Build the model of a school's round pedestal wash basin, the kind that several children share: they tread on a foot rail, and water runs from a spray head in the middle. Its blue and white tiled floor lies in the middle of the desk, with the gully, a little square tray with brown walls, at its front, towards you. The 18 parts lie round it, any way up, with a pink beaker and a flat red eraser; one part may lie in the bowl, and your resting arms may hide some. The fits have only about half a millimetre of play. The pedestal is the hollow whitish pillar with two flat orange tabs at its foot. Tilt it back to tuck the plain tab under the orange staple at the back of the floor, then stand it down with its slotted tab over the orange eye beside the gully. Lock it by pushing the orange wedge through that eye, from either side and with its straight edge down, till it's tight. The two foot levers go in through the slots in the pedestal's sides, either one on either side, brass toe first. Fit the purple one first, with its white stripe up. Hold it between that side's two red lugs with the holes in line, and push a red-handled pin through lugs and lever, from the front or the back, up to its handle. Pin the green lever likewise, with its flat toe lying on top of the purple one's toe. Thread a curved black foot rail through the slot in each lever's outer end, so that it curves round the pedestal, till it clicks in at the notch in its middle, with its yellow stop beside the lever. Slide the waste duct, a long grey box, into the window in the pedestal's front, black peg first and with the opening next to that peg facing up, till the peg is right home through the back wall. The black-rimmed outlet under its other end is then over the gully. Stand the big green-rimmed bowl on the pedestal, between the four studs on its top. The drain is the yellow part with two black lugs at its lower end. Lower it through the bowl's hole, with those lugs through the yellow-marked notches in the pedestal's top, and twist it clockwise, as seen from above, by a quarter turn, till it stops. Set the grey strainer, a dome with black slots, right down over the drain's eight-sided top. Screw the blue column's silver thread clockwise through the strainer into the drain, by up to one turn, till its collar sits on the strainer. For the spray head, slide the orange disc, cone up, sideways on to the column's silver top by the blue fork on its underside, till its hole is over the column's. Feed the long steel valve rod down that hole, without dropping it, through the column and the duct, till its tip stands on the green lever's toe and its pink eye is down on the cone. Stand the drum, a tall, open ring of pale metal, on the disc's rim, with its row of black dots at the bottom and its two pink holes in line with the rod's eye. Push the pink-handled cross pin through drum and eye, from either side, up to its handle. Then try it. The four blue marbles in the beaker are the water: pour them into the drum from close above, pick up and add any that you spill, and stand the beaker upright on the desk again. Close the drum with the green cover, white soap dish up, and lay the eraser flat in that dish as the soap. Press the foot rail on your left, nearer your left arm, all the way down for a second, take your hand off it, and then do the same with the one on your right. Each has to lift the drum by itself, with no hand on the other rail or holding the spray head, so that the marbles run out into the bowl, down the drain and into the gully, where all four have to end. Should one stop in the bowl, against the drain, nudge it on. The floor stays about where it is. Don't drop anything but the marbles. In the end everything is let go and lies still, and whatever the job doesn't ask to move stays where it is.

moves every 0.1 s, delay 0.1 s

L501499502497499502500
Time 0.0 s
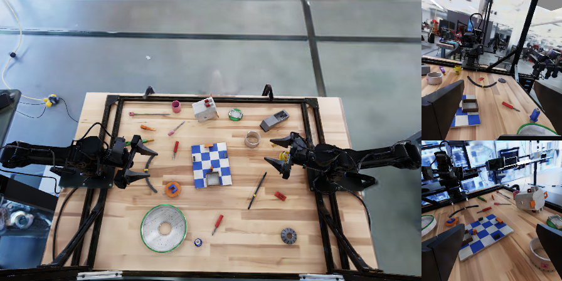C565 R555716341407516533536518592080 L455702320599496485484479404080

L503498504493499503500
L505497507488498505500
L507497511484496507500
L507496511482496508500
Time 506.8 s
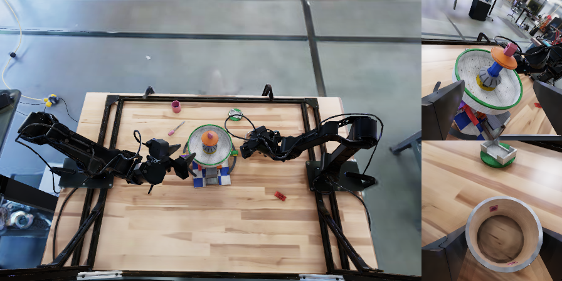C565 R548754369466570562589502546066 L483704335571534561570455444079

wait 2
R500495500 L499502502500503499500
R500490500 L499504504500505497500
R499486500 L498506505500505497500
R499485500 L498504503500505497500
R498484500 L497503503500504498500
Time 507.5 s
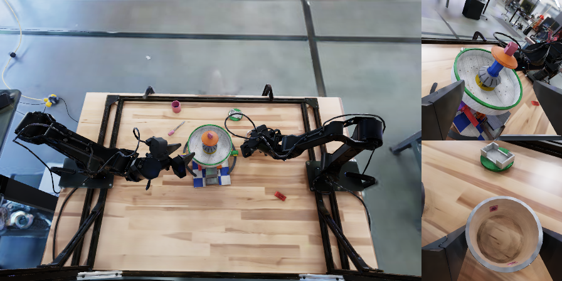C565 R548750369467571562589501546066 L482705337576532556564453440079

R498484499 L498503503500504498500
R498483499 L498503504500504497500
R499488500 L498503502500504498500
R497489500 L498503502500503499500
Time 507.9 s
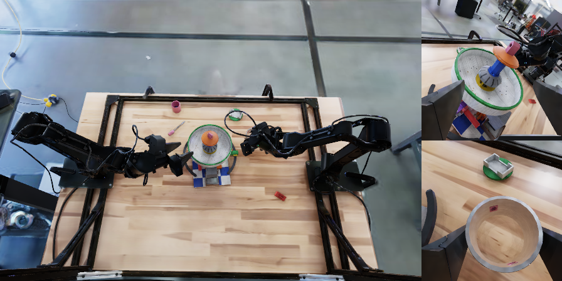C565 R548744368467571562588501547066 L481706338580529552559450436079

R495487499 L499502502500503499500
R494484498 L499502502500503498500
R495484498 L498502502500503498500
R495485498 L498503502500503499500
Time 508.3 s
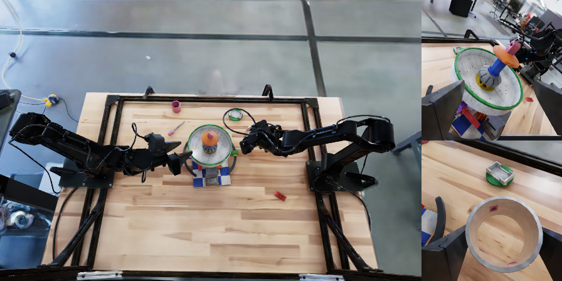C565 R546739368467571562589501546066 L481707339583527549555449434079

R494485499500499501490 L499503502500503499500
R494486498 L499503502501502499500
R493485498 L499502502501502498500
R493485498 L498502502500502499500
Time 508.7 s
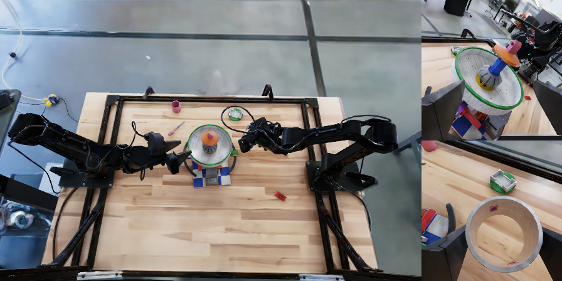C565 R543734367466571562588501547066 L480708340585526546553448432079

R493485498 L498502502500502499500
R493486498500499500490 L499502501500503499500
R493485498 L499502502
R493486497 L499502501
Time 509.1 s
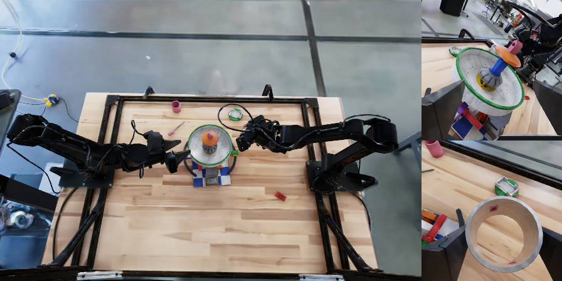C565 R541729367466571561588501548066 L480708341587525543549447431079

R493486497
R492486497500499501490
R492486497
R492487497
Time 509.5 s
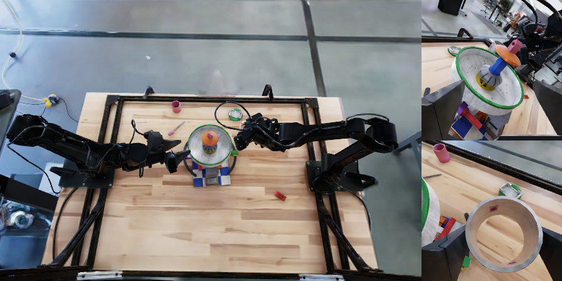C565 R538723366465571561587501549066 L480709341587525543549447431079

R492486497
R492486497500499501490
R492486497
R492486497
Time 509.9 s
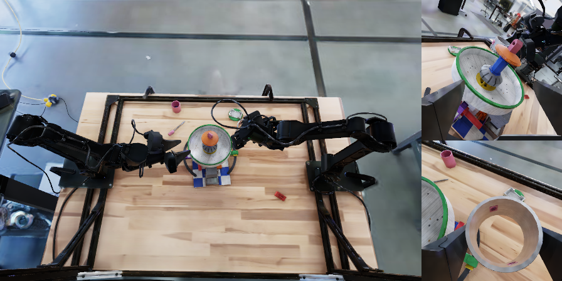C565 R535719365464571561587502550066 L480709341587525543549447431079

R492487497
R492487496500499500490
R491487497
R491487496
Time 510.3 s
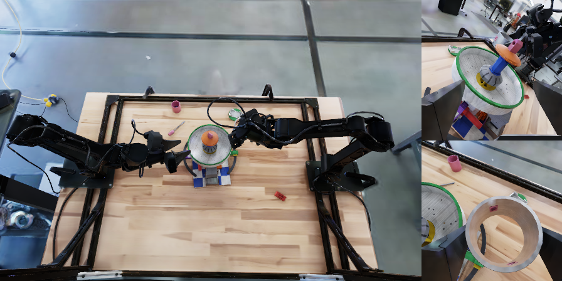C565 R531714363464571560586501550066 L480709341587525543549447431079

R492487496
R492486496500499501490
R492487497
R491487496
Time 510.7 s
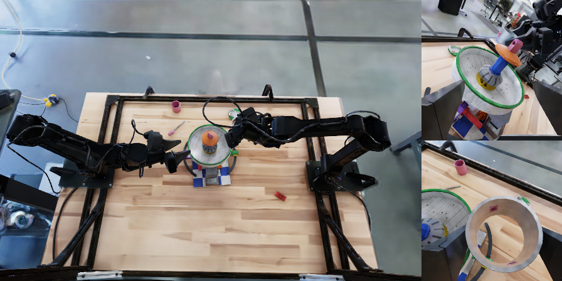C565 R528709362463571560586502551066 L480709340587525543549447431079

R491488496500499500490
R491488495
R491488495
R491488495
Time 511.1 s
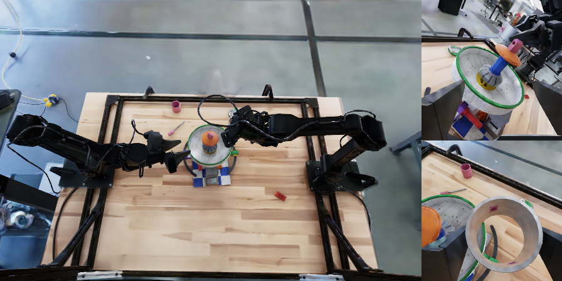C565 R525705360463571560585501552066 L480709340587525543549447431079

R490487496500499501490
R491488496
R491488496
R491489495500499500490
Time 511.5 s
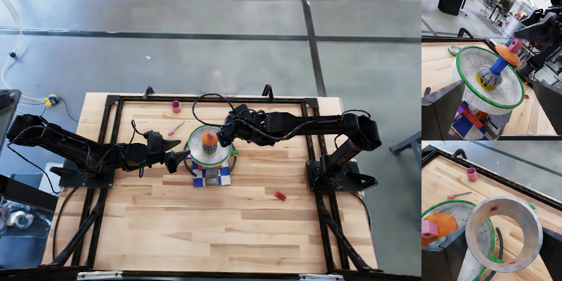C565 R521700359462571559585502553066 L480709340587525543549447431079

R490489494
R490490494
R490490495500499501490
R490490495
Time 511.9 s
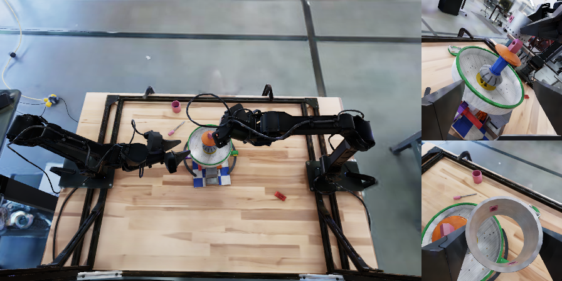C565 R517697356461571559584502554066 L480709340587525543549447431079

R490490494
R490491494500499500490
R489492494
R489491494500499501490
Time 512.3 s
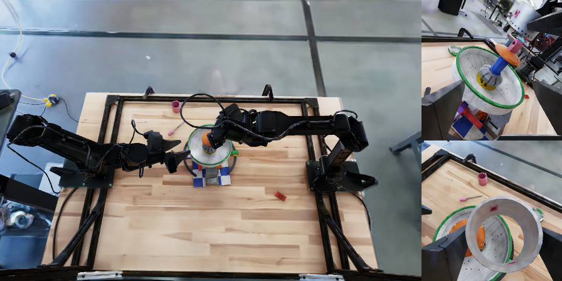C565 R512694354460571558583501555066 L480709340587525543549447431079

R488491493500499501490
R489492492
R488494493500498500490
R487496494
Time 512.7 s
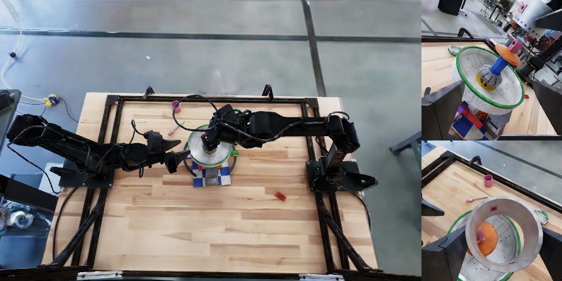C565 R508691351459571558583502556066 L480709340587525543549447431079

R487497493
R489498494
R491502495500499501490
R494505498
